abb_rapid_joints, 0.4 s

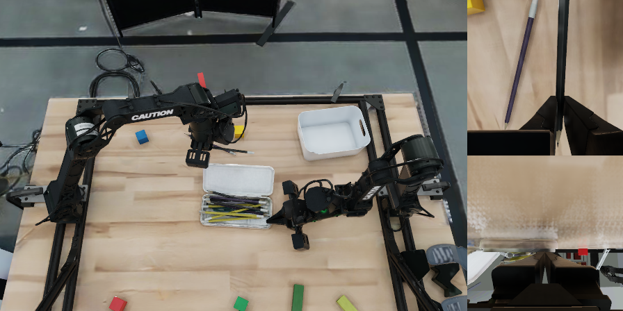R joints 5 106 14 63 1 0, -35 -107 22, -8 87 -49, -100 -9 0, 0. L joints 25 123 102 -68 -1 34, 174 77 86, 3 -1 -100, -99 17 -3, 5. Camera -302 -3 1035, 42 0 -91, -2 -100 -1
T_ROB_R: MoveAbsJ [5.4,106.0,13.8,62.8,0.7,0.0], vmax, fine, tool0;
T_ROB_R: g_MoveTo 0.0;
T_ROB_L: MoveAbsJ [24.7,122.6,102.5,-68.1,-1.5,34.5], vmax, fine, tool0;
T_ROB_L: g_MoveTo 5.4;

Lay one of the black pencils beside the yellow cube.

T_ROB_R: MoveAbsJ [5.4,104.6,14.3,58.7,0.8,0.1], vmax, fine, tool0;
T_ROB_L: MoveAbsJ [32.4,123.0,96.9,-64.3,-1.2,54.9], vmax, fine, tool0;
T_ROB_L: g_MoveTo 0.0;
